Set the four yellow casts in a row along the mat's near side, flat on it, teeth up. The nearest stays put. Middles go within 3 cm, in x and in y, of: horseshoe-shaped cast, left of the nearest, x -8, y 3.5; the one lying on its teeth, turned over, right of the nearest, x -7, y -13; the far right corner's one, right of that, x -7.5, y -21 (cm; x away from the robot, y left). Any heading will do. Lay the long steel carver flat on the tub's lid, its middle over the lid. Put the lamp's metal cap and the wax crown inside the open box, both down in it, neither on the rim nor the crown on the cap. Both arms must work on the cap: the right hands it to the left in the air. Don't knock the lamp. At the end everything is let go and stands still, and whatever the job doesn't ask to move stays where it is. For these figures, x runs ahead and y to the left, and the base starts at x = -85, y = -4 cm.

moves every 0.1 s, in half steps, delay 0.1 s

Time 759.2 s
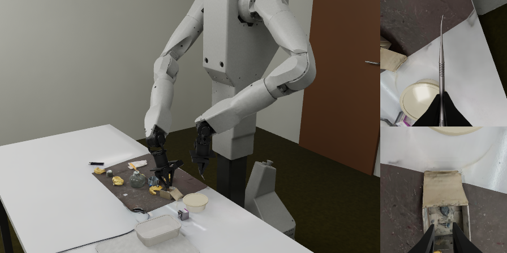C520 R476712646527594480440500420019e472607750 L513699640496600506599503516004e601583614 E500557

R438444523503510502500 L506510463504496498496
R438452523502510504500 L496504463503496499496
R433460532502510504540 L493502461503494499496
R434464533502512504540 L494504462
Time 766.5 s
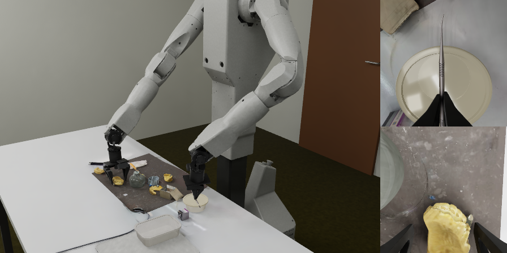C520 R416724674509598485413500450065e472603742 L506714620495599516597501524004e591590618 E500557

R499496502
R501494496e497494501
R501494496e499494497
R496500509
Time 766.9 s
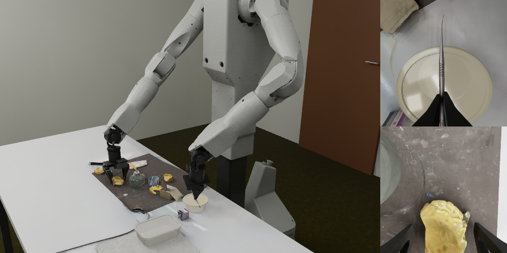C520 R415724674508599485413500451065e471603742 L506714620495599516597501524004e591590618 E500557

hold
R504498498
hold
R501496498
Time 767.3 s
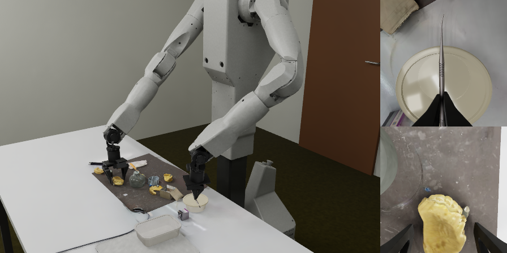C520 R415724675508599486413500451065e472602742 L506714620495599516597501524004e591590618 E500557

R501496498
R498496499
R497498505
R498496503
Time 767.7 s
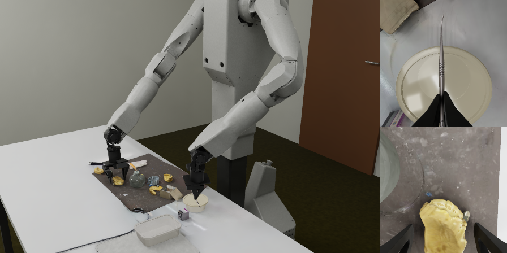C520 R415724675508599485413500451065e472602741 L506714620495599516597501524004e591590618 E500557

R499494497
R501496498e499494497
R498500506
R504500501
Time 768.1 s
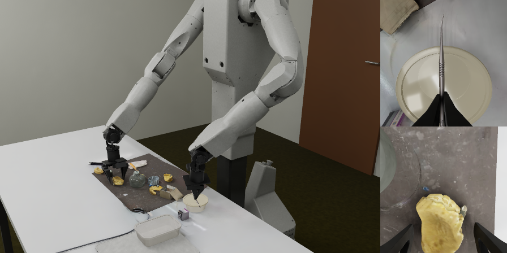C520 R414724675508599485413499451065e471603742 L506714620495599516597501524004e591590618 E500557

R507498497
R502496497
R498494499
R496496502
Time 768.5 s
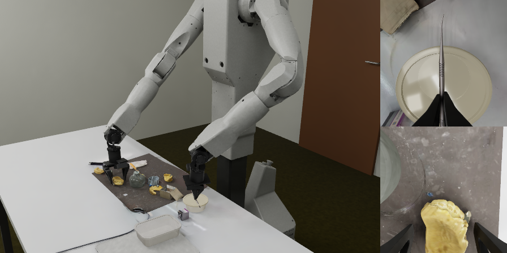C520 R416724674509598485413500450065e472603742 L506714620495599516597501524004e591590618 E500557

R497498505e496492495
hold
R498494499
R499494497
